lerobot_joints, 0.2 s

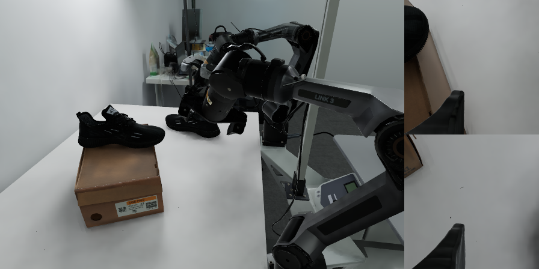R joints 23 70 -56 -20 50 40, 312 -239 206, 54 -9 -83, -15 -99 1, 100. L joints -31 60 -59 -30 59 74, 199 91 267, 26 -62 -74, -95 -5 -30, 100. Camera 121 661 552, 14 -86 -48, -99 -16 0
{"right_j1.pos": 22.9, "right_j2.pos": 69.6, "right_j3.pos": -56.3, "right_j4.pos": -20.3, "right_j5.pos": 49.6, "right_j6.pos": 39.9, "right_grip.pos": 99, "left_j1.pos": -30.5, "left_j2.pos": 59.9, "left_j3.pos": -59.4, "left_j4.pos": -29.5, "left_j5.pos": 59.2, "left_j6.pos": 74.2, "left_grip.pos": 99}

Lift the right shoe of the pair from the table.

{"right_j1.pos": 17.6, "right_j2.pos": 66.1, "right_j3.pos": -52.3, "right_j4.pos": -15.1, "right_j5.pos": 49.4, "right_j6.pos": 33.5, "right_grip.pos": 100, "left_j1.pos": -30.5, "left_j2.pos": 59.9, "left_j3.pos": -59.4, "left_j4.pos": -29.5, "left_j5.pos": 59.2, "left_j6.pos": 74.2, "left_grip.pos": 100}
